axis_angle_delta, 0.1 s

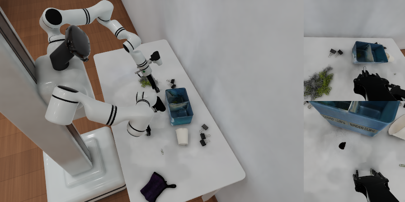R 287 -139 15, -1 5 -100, 16 -99 -5, 62. L 424 26 125, 33 -32 -89, -21 -94 26, 8. Camera 129 -678 1088, 20 54 -82, 94 -34 0

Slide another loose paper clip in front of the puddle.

right position: -0.7 3.7 0.0; rotation: 0.51 -0.06 0.86 0.4; gripper: 6.2
left position: 3.0 -1.5 0.6; rotation: -0.17 -0.98 0.03 2.9; gripper: 0.0
